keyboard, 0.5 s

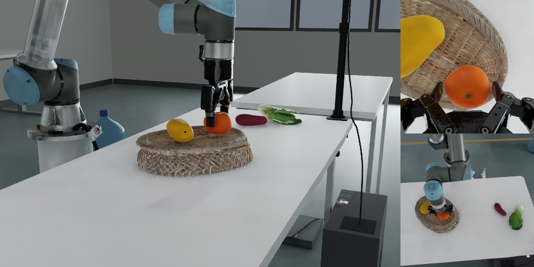R 45 271 1200, -1 100 0, 44 0 90, 87. Camera 363, 0 24 97, 100 0 0

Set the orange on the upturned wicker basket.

> r35 w1
